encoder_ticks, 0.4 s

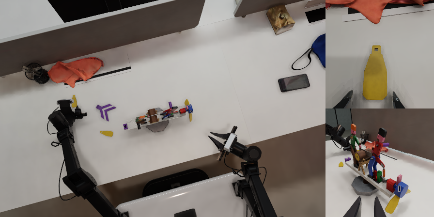R joints -9 54 15 36 -55 -4, 285 -202 204, 69 72 -6, 72 -69 0, 16. L joints 16 141 111 -16 18 19, 614 428 15, 69 -12 -72, -17 -98 0, 43. Camera 277 27 1353, 16 -4 -99, -26 -97 0
1944,2665,2220,2458,1426,2008,16,2229,3653,3308,1862,2252,2270,43

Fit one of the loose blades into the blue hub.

1944,2665,2220,2458,1426,2008,17,2226,3669,3327,1864,2252,2262,44
